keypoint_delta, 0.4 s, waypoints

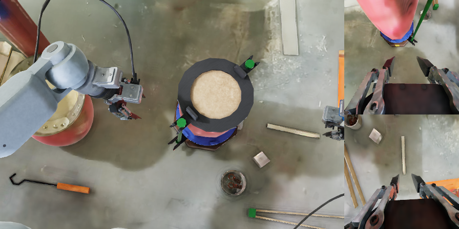R 452 1133 227, -17 98 4, 20 -1 98, 35. L -86 1046 270, 48 87 -8, -16 0 -99, 59. Camera 1247, 0 97 23, 100 0 0

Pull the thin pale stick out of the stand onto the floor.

done
